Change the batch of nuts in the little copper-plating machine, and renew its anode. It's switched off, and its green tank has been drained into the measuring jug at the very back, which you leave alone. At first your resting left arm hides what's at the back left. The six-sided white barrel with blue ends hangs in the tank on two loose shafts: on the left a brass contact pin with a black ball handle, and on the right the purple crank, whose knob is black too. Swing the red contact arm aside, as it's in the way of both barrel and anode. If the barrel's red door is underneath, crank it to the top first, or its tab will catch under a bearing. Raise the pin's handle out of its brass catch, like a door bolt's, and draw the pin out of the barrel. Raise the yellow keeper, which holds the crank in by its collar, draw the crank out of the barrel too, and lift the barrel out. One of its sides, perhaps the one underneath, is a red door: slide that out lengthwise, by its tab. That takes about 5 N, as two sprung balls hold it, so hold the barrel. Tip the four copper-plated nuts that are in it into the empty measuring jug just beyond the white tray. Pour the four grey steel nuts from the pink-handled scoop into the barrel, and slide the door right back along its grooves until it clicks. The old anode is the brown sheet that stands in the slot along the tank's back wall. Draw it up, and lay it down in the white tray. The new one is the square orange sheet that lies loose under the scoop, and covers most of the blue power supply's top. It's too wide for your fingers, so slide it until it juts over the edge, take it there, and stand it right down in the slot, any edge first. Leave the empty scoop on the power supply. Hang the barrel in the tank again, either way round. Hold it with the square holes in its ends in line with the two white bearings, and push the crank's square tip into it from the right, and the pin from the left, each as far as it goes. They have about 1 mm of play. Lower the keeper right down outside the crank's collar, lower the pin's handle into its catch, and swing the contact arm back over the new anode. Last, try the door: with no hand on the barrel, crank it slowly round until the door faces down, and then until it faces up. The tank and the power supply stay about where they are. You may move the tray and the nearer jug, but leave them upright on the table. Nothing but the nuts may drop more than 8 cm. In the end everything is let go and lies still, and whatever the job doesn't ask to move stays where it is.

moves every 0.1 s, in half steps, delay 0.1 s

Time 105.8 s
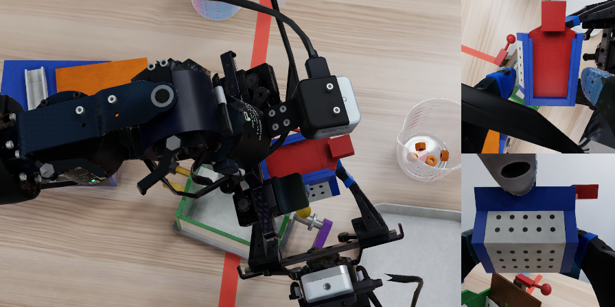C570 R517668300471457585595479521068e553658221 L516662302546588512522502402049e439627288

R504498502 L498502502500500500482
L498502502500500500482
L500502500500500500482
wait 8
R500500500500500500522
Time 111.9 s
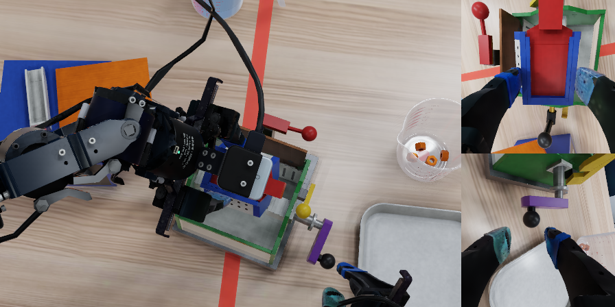C570 R531710281467554577532430563031e570645213 L502692307550587506468525409049e431636280

L496524497504498514490
L501528494504500516490
L502530496506500517490
L502532500506500513490
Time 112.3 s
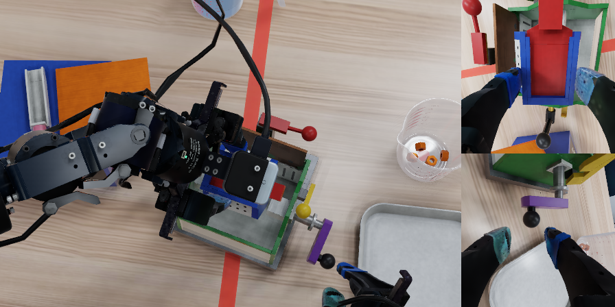C570 R531710281467554577532430563031e570645213 L502695307543590509467525409049e433637280

L502532500503500510490
L500528498501500508490
L498518498
L498516498e507518491
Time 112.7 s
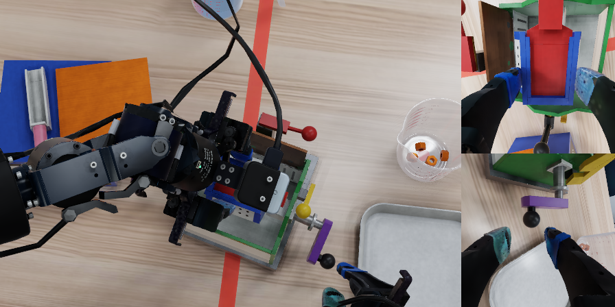C570 R531710281467554577532430563031e570645213 L503699307539592510466524409049e436639280

L500518498502500504490e509520489
L500522498
L500522496501500506490
L500518498501500506490
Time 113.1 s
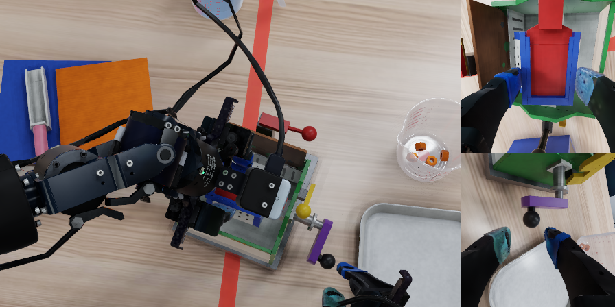C570 R531710281467554577532430563031e570645213 L503702307538592511465525410049e437641279

L500512498
L500508498
L500506498
L498504498
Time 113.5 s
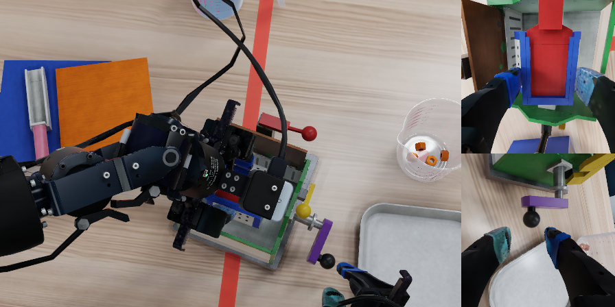C570 R531710281467554577532430563031e570645213 L503704307536593511465525410049e438642279

L498504498
L498504500
L498504500
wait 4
L498502498
L496504498
L496504498
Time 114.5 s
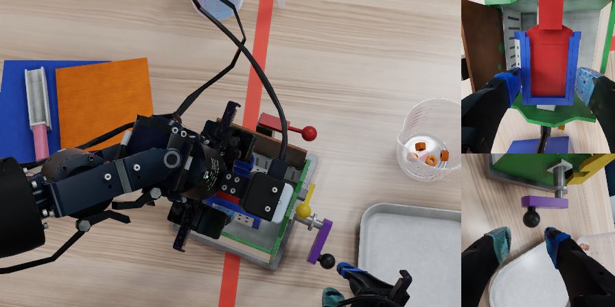C570 R531710281467554577532430563031e570645213 L503704307536593511465525410049e438642279

hold
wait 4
R497508512502498502500
R493516523502496502500
R492520531502496502500
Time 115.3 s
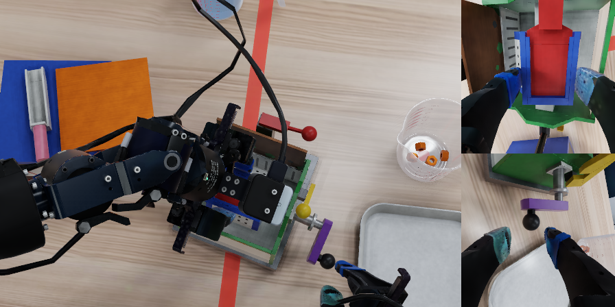C570 R530712283466554577532430563031e569647214 L503704306536593511465525410049e438642279

R488516532502494504500
R492510521502496502484
R497502510502500500484
R498500502500500500492
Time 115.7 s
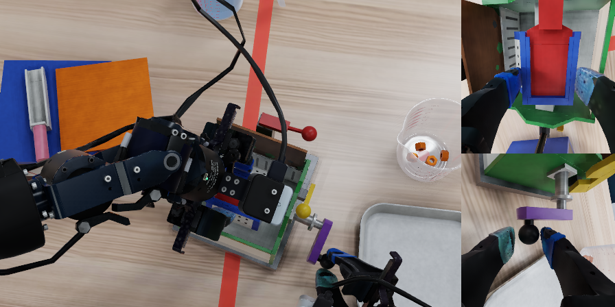C570 R529714287463552577532429563019e566649217 L503704306536593511465525410049e438642279

hold
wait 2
R502496500500498496506
R504492498497496490500
R506490497495496489500
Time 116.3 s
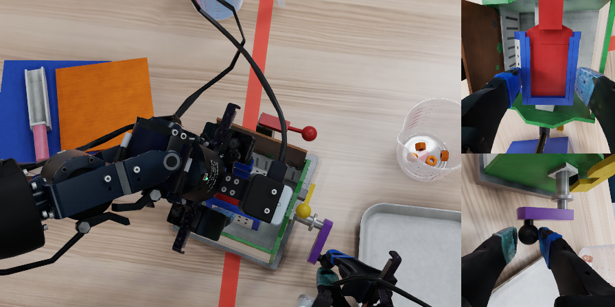C570 R529714287465555576529429564019e567649217 L503704306536593511465525410049e438642279

R504488500497496490500
R498490504
R491492507
R493494505
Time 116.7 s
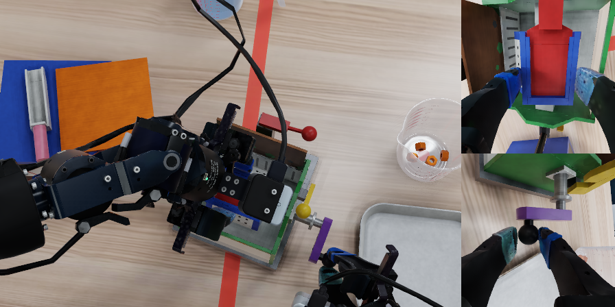C570 R529712287466558574524429566019e568648218 L503704306536593511465525410049e438642279

R491494507
R487496508
R487494508
R483492508
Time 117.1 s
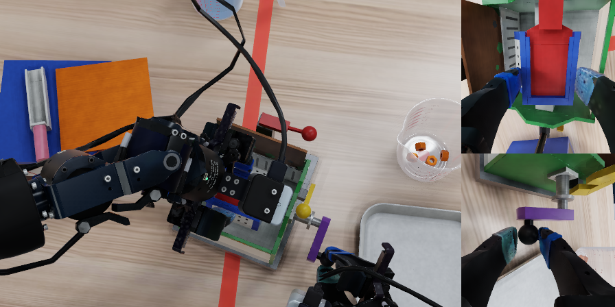C570 R529713287468559574524430567019e568649218 L503704306536593511465525410049e438642279

R479490511504498503500
R479490511505498505500
R487490508
R493492505
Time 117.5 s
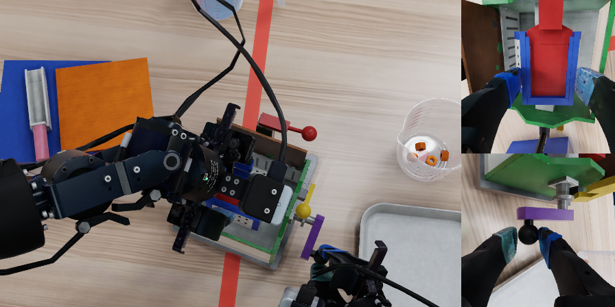C570 R527713288467559574524430567019e567649218 L503704306536593511465525410049e438642279

R493494505
R493492505
R495494505
R495494505
R497496504
R498496502
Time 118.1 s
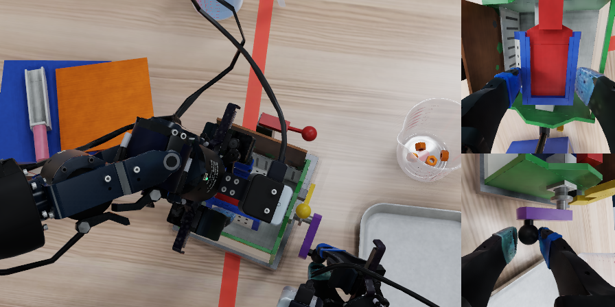C570 R526712288466558574525429566019e567649218 L503704306536593511465525410049e438642279

R500496502
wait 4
L502500500500502500516
L504500500500502500516
R496500500 L490472497500502496512
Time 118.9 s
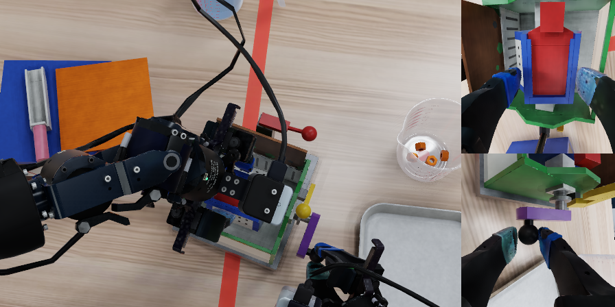C570 R526712288466558574525429566019e567649218 L503704306536593511465525410063e436641279

R492498501 L475446497501502494500
R494498503 L478460503
R490498503 L466472506504504485500
R486496504 L456470499503508471500
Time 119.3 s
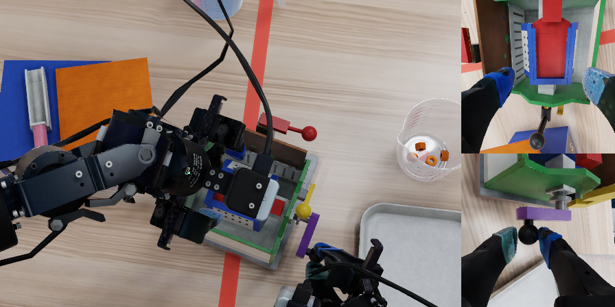C570 R526712288466558574524429566019e567650218 L500696306544589511465529411064e429638277

R489496505 L429470515505506471500
R488496503 L422476521505506473500
R488494503 L448488516504502485500
R490494503 L452502522501502488468
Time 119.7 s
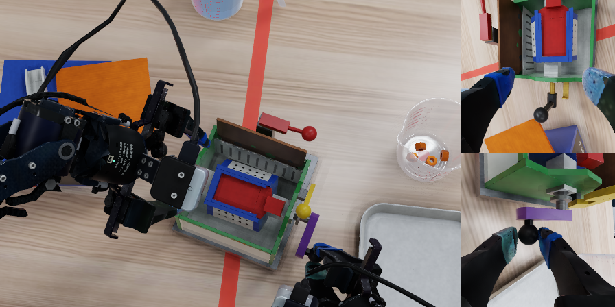C570 R525712288467558574524429566019e566650218 L488691309560579512467538413064e420633272

R490496503 L463504525500508480468
R490496503 L454508534500506486482
R490496503 L472506519499504492500
R490496503 L484508516501504492500
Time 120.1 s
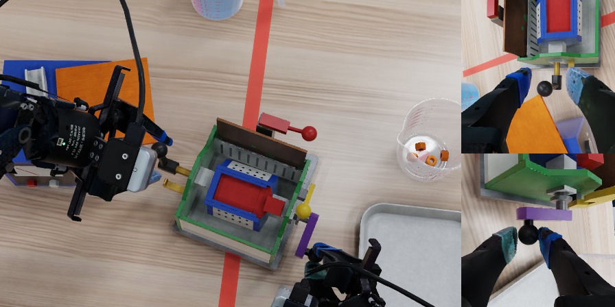C570 R525712288467558574524429566019e566650218 L481692314570571508468541415033e418632271

R492496503 L490510513499506490500
R492496503 L488516514497504492500
R492496503 L497510512499506492500
R492496503 L497510508497506494500e519520504
